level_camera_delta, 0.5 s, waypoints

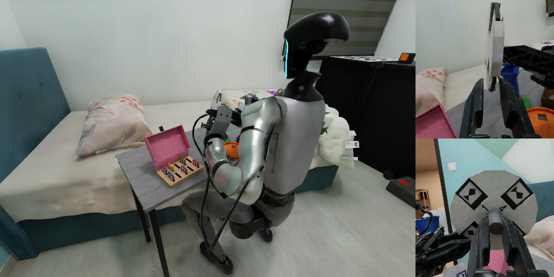R 50 237 663, -85 -52 -7, -16 14 98, 15. L 22 263 619, -3 -25 97, 95 28 11, 20. Camera 563, 0 49 87, 100 0 0

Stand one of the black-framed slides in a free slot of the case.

R500500500500500500485 L502499498500500500497
